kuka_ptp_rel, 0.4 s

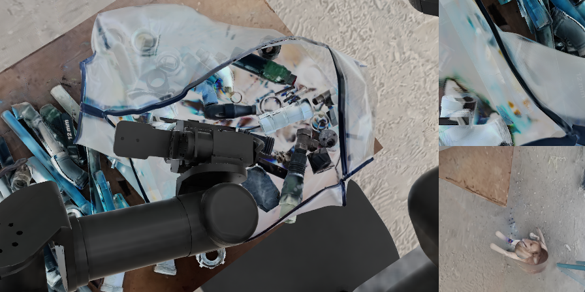R joints 23 -11 -31 -155 1 72 47, 366 -326 241, 78 24 -58, 28 -96 -2, 105. L joints -78 38 -127 -132 135 -74 74, 358 158 100, 36 18 -92, 76 -63 18, 3. Camera 164 182 970, 17 -11 -98, -54 -84 0

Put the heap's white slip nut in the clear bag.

L: PTP_REL {A1 -3.88, A2 -4.46, A3 -6.33, A4 0.85, A5 -4.56, A6 7.70, A7 -2.37}
L: GRIP(0.0)
